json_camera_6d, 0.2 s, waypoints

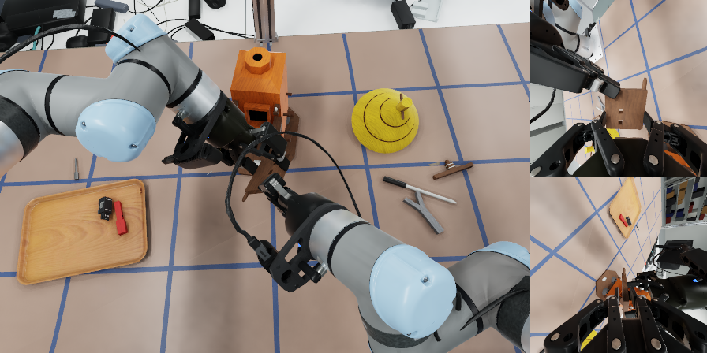R 9 27 587, -44 -27 86, -55 -67 -49, 26. L 10 -15 631, 61 53 59, -74 11 66, 72. Camera 798, -5 -42 -91
{"right": {"position": [0.009, 0.027, 0.587], "rotation": [-0.710, 0.688, -0.149, -0.549, -0.674, -0.495], "gripper": 0.026}, "left": {"position": [0.010, -0.015, 0.631], "rotation": [-0.290, 0.838, -0.461, -0.740, 0.109, 0.664], "gripper": 0.072}}

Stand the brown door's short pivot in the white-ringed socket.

{"right": {"position": [0.003, 0.023, 0.593], "rotation": [-0.715, 0.684, -0.147, -0.550, -0.679, -0.485], "gripper": 0.026}, "left": {"position": [0.010, -0.015, 0.630], "rotation": [-0.290, 0.839, -0.460, -0.740, 0.108, 0.664], "gripper": 0.032}}
